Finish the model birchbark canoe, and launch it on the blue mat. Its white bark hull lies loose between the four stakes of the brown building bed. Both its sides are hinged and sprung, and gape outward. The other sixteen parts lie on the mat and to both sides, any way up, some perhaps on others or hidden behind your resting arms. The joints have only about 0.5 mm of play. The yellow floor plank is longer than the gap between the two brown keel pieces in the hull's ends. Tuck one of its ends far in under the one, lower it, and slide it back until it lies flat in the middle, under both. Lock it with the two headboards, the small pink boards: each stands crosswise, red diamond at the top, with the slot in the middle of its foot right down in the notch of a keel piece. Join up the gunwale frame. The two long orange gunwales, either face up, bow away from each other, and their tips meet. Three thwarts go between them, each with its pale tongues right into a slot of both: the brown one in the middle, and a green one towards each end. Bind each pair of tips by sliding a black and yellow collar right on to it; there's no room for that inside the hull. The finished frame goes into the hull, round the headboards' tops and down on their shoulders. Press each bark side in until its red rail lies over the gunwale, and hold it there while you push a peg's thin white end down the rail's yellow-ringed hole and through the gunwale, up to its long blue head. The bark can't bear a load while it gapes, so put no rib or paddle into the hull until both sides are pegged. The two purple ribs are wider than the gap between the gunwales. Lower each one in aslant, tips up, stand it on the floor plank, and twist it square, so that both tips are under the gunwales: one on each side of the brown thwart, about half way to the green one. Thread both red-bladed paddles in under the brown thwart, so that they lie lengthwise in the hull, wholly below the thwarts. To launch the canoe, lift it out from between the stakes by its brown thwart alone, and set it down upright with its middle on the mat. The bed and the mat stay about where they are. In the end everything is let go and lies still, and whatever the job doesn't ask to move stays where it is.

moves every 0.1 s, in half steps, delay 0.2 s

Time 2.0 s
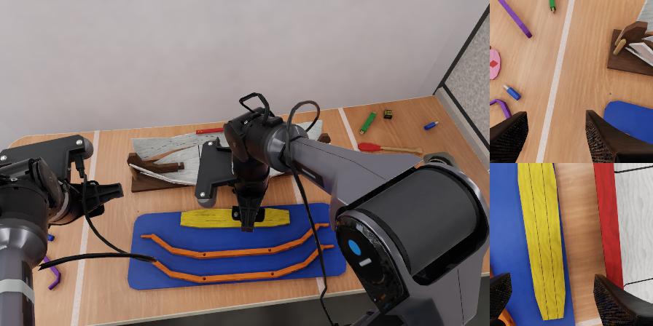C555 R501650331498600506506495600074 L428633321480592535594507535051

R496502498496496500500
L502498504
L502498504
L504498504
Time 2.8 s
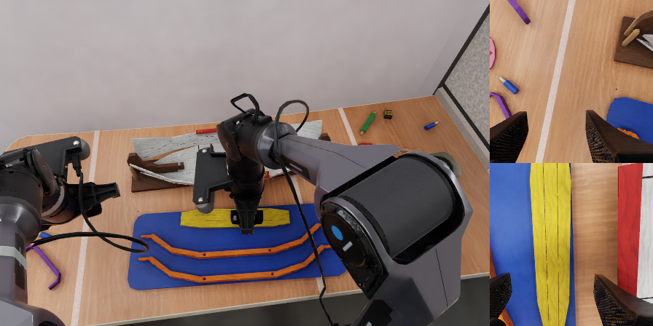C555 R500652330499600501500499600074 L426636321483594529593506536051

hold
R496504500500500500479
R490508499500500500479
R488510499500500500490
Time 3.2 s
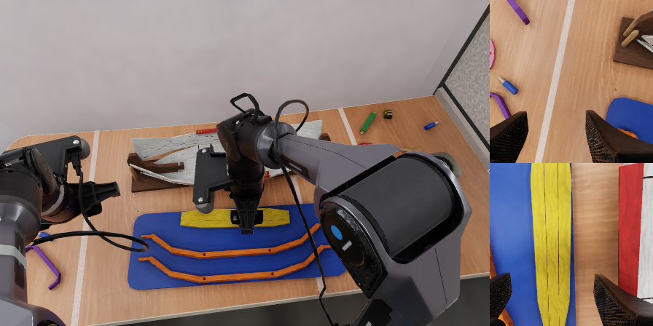C555 R500652330500600500500500600069 L426636321483594529593506536051

R486512501
R484512502
R484512502
R483510504
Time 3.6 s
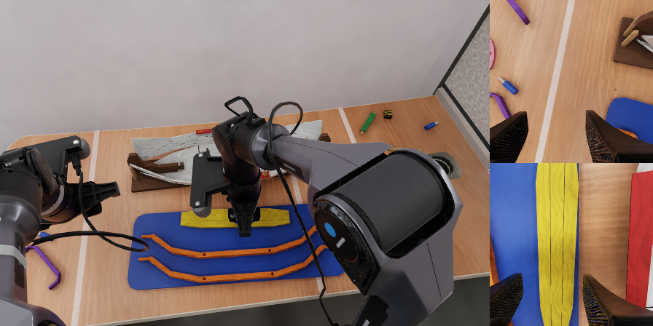C555 R499654329501600498498502600054 L426636321483594529593506536051

R483510506
R485512507
R489514507
R489516507
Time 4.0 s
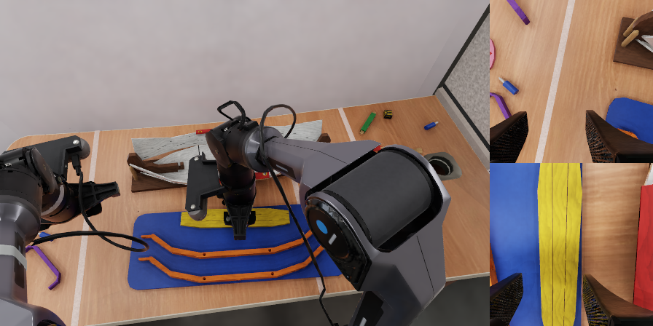C555 R497656328501600498498502600054 L426636321483594529593506536051

R491518505
R492518503
R496520502
R498522500
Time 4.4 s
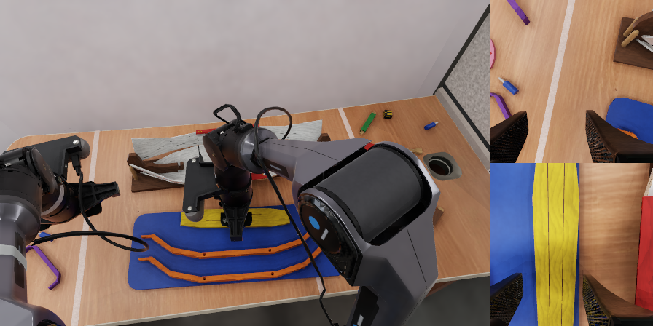C555 R495658329501600499498501600054 L426636321483594529593506536051

R500520500
R500516500
R500512500
R500510500
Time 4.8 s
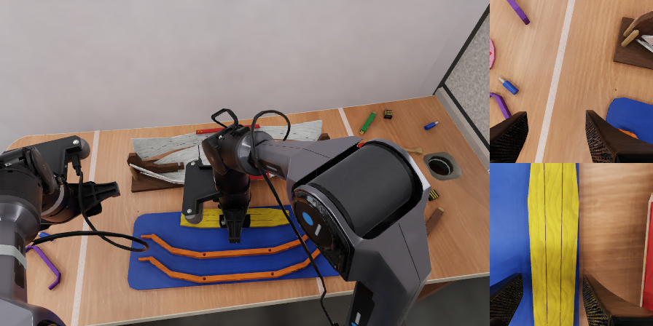C555 R495660329500600499498501600054 L426636321483594529593506536051

R502508500
R502506498
R502506498
R502504500
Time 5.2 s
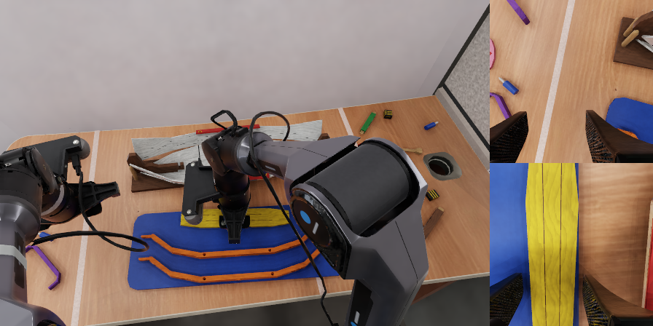C555 R494661329500600499498501600054 L426636321483594529593506536051

hold
hold
hold
R502502500500500500472
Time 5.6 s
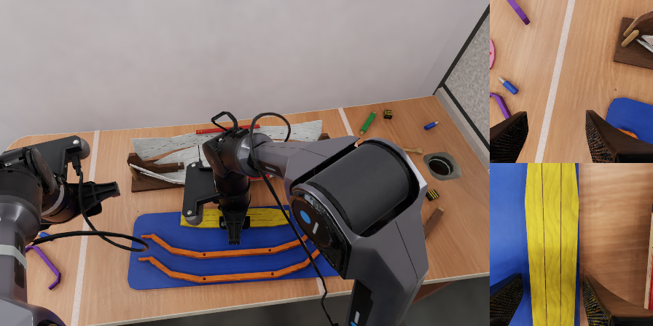C555 R495661329500600499499501600054 L426636321483594529593506536051

R500502500500500500472
R500502498500500500485
R502500498500500500487
R502502498500500500487
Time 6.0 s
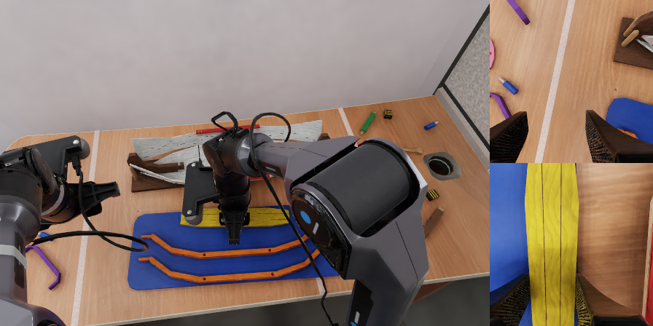C555 R494661329500600500499500600039 L426636321483594529593506536051

R502502498500500500487
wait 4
R502480498
R502460498
R501428514498498502490
R497400534499496506490
R490390563503492512490
R490394583506490517490
R486414603512488523490
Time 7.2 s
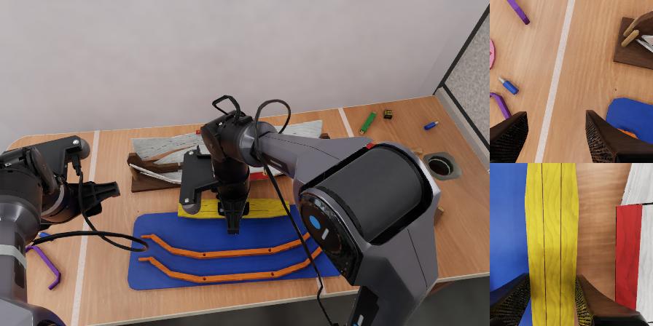C555 R494652332499600499498501600039 L426636321483594529593506536051

R482434615513484527490
R486472601508486523490
R488496583504486517490
R490526557497490508490
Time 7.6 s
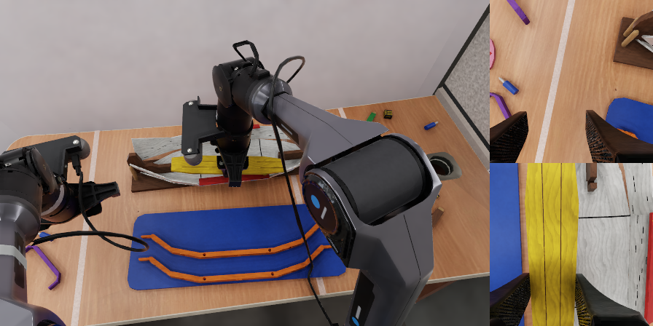C555 R491640350486599506494493600039 L426636321483594529593506536051

R492542541492492503490
R493554525488494499490
R496558518488496497490
R499534510492496499490
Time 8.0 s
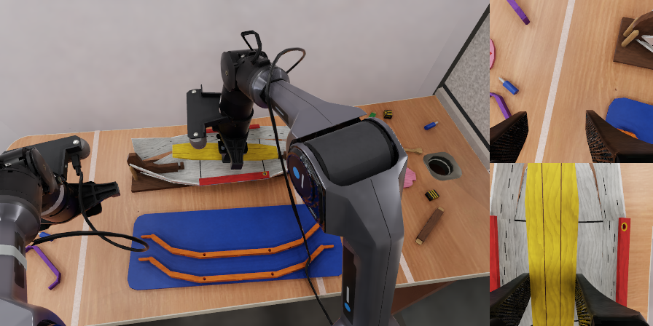C555 R490647359481598503489495599039 L426636321483594529593506536051

R499510508
R497492508
R497486510
R497486508
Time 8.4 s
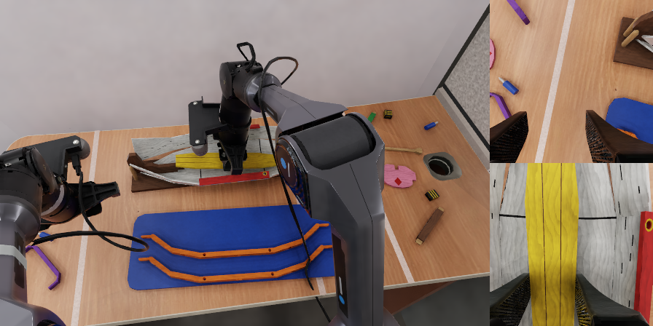C555 R490654360483599497488501599039 L426636321483594529593506536051

R497486508
R497488506
R500492502
R500494500
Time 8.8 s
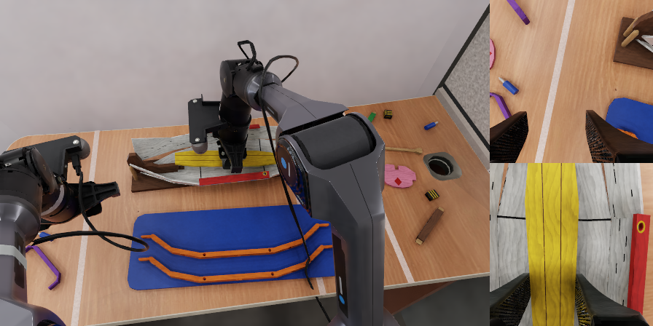C555 R489653361482598498488500599039 L426636321483594529593506536051

hold
hold
hold
hold
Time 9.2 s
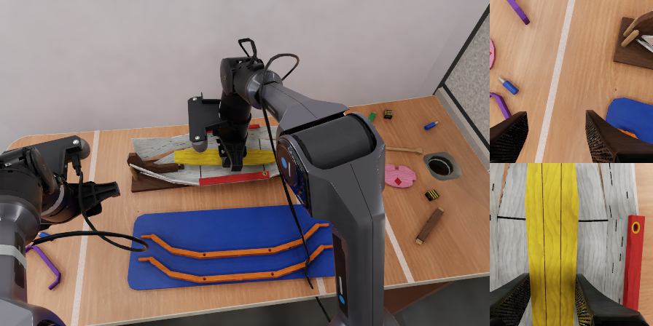C555 R489653361482598498488500599039 L426636321483594529593506536051

R504504498
R506510499500502498490
R506510499
R506514499
R506520499
R506518499
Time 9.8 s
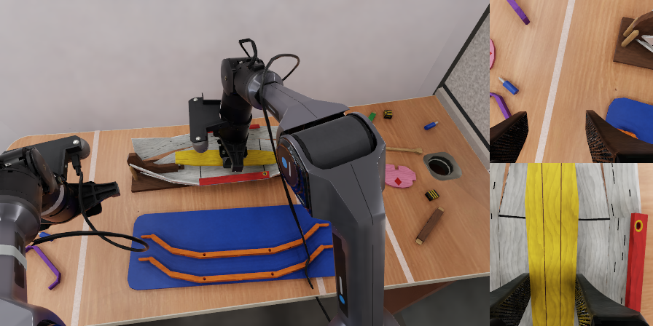C555 R490653361482598497488500599039 L426636321483594529593506536051

R510514501500500496490
R516512504
R518512504
R522512504
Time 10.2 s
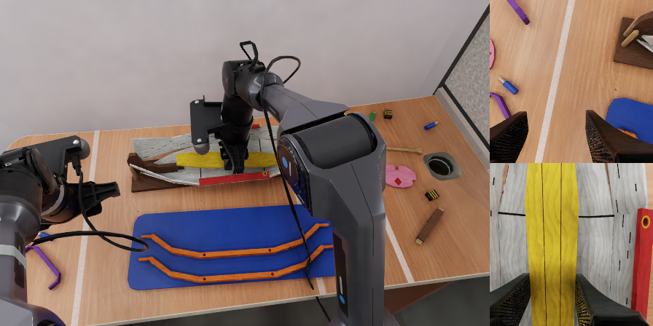C555 R490654360483598497488501599039 L426636321483594529593506536051

R522512502
R518514500501500494490
R514514499501500492490
R510514499503500492490
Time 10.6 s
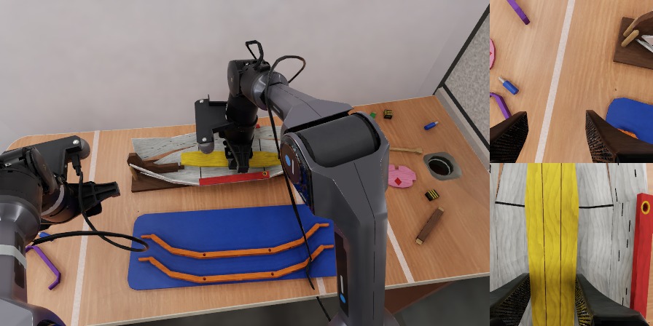C555 R493655361483598497488501599039 L426636321483594529593506536051

R508512499503500494490
R506510501
R506510499
R506508499
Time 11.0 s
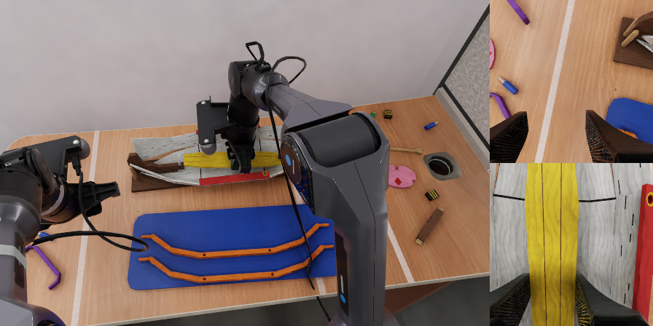C555 R494655361484599497488501599039 L426636321483594529593506536051

R504508498
R502506498
R502504498
R502504498
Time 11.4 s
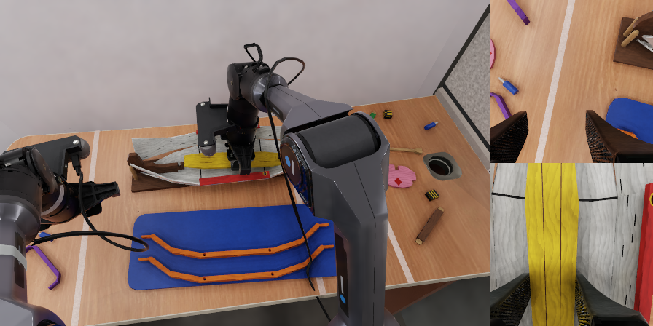C555 R494656361486599498488500599039 L426636321483594529593506536051

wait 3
R502502500
R504502502498500498490
R504506502499500494490
R504508502499500492490
R502512504501500488490
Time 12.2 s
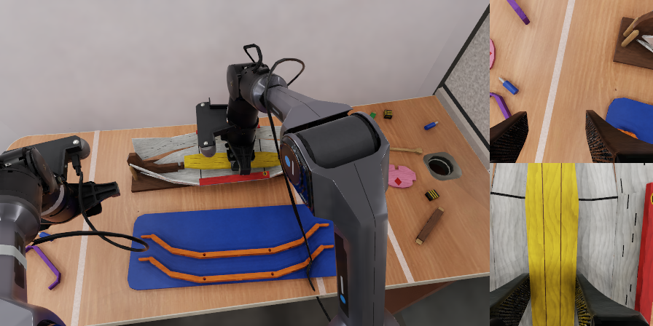C555 R494656361486599499488500599040 L426636321483594529593506536051

R498514504502500484490
R498514504502500484490
R496512504501502486490
R496508504501500490490
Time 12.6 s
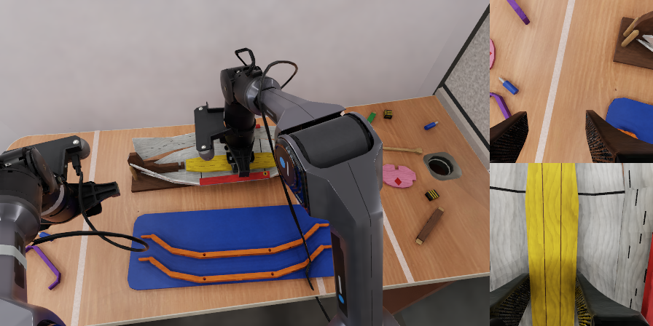C555 R495658361493600499488500599040 L426636321483594529593506536051

R496506504501500492490
R492504501
R488502501
R486500503
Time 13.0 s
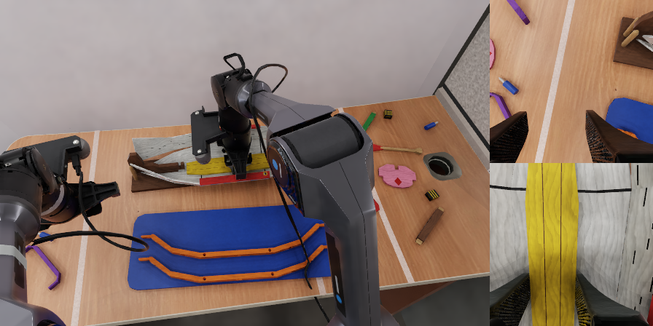C555 R495659361498600500488499599040 L426636321483594529593506536051

R484498502
R486498503
R486500501
R488500501
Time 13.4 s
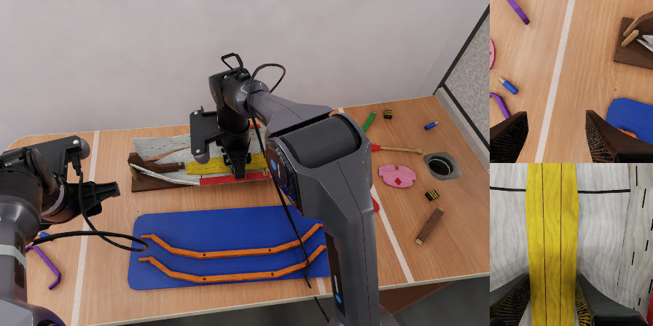C555 R494659361499600500489500599040 L426636321483594529593506536051

R490498501
R490498501
R490500501
R490500501
R494500499
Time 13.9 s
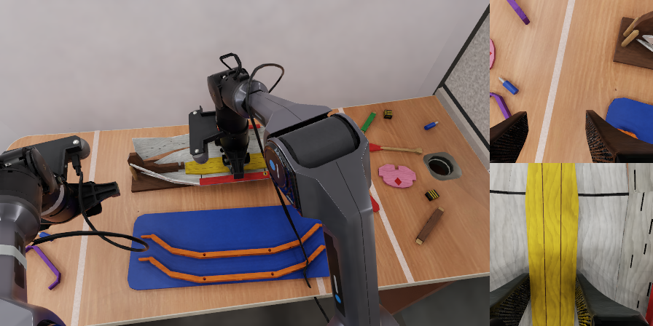C555 R494659361499600500489500599040 L426636321483594529593506536051

hold
hold
hold
R500498500
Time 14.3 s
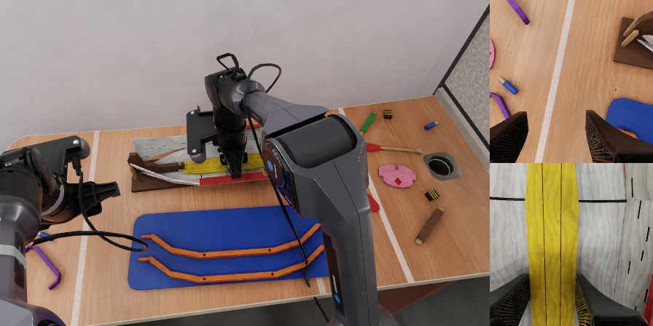C555 R493659361499600500489500599040 L426636321483594529593506536051

R498498500
hold
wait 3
R500498500500500500514
R500498500500500500513
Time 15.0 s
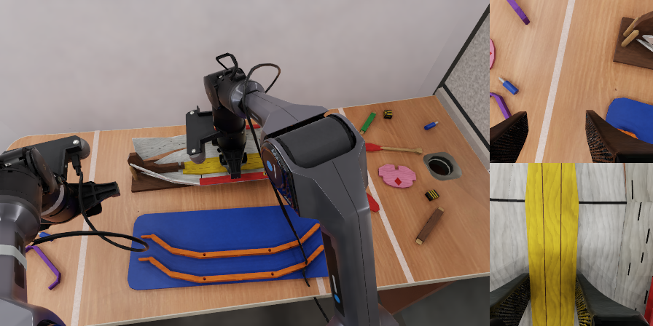C555 R492659361499600500488500599040 L426636321483594529593506536051

R500498500500500500508
hold
hold
hold
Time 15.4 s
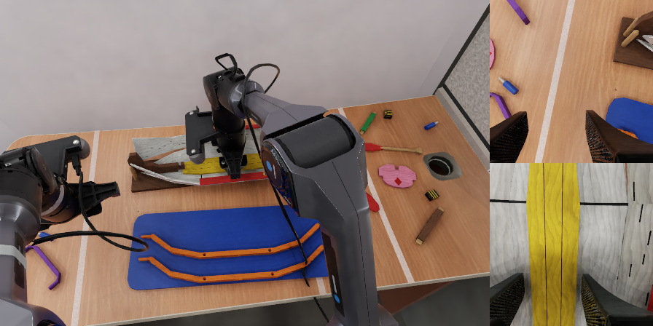C555 R492659361500600500488500599051 L426636321483594529593506536051

R504464500504504504500 L477508506501476490500
R506430499507508509500 L453516511500450482500
R514398485506534521478 L434520515500430476540
R523378472503558532478 L430522515498420476540
R530388461496576542490 L428522515498418476534
R530404457494580544500 L428524515498416476515
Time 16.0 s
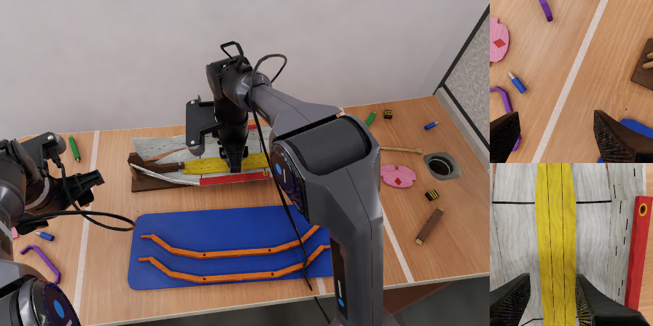C555 R493652361497600502492497600040 L420638322484596525584500554065

R528418457491580545500 L428524515496416476505
R528424457489580545500 L428524515496416478500
R528426459487580547500 L430526513496416478500
R528428459485580547500 L430526513496416480500
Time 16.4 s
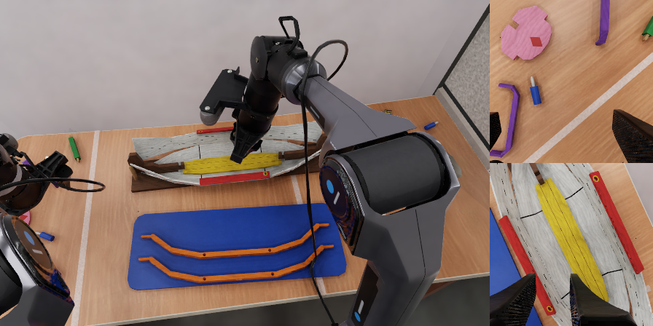C555 R499634353475597506540505591030 L406643326488598515545492589099

R528430459485580547500 L430528513494416479500
R528430459485578547500 L432528513492416479500
R530430457487578551500 L441530510494424481500
R532430457488580555500 L451532507493432485500
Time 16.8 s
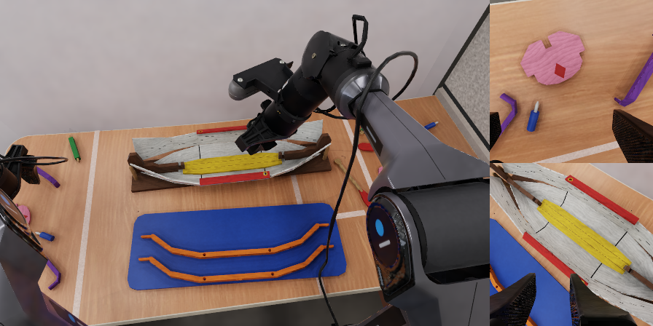C555 R505622346457589514573525564030 L393648329493599507499493600099

R519452472494554540500 L472522503495458489500
R505472486498528522500 L490510501497478494500
R498488496501510508500 L500500498498492498500
R498492498502504504500 L502496498
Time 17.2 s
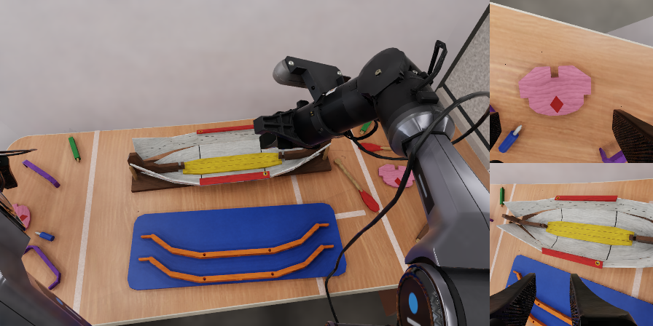C555 R510613341445579528583547531030 L385653330498600502465497594099

R498494500 L502498498
R498494500 L502496500
R498494500 L502498500
R500496500
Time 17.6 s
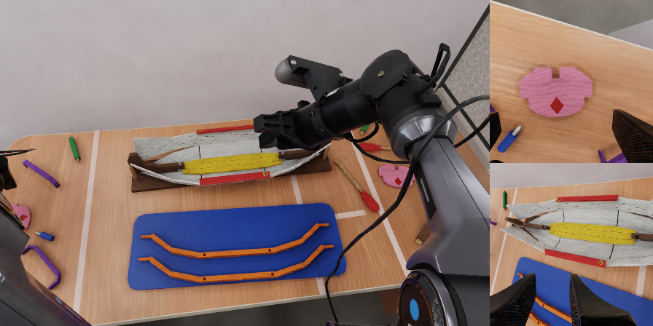C555 R510613341445578528583548529030 L385653330498600501464498593099

hold
hold
hold
L486514495
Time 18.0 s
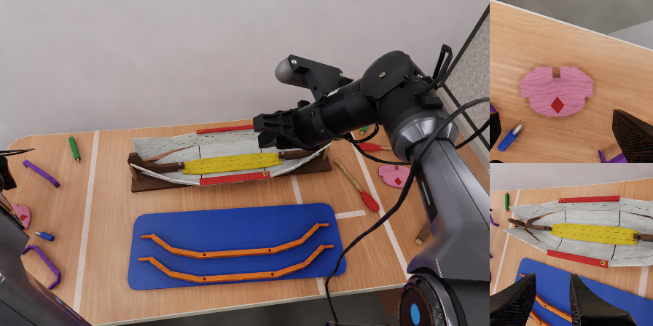C555 R509612340444577529582549529030 L385653330499600501463498593099

L471530489498502498500
L469542489
L475548489
L484540494
L488532499
L494526497
